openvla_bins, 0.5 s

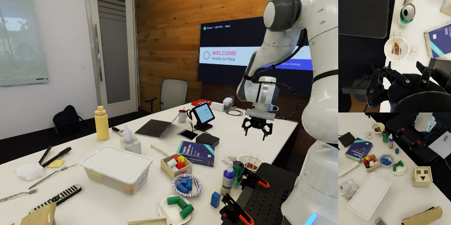R 488 147 946, -7 96 27, -80 -22 56, 88. Camera 642, 3 -94 -34

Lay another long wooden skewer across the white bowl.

128 128 127 128 129 128 254
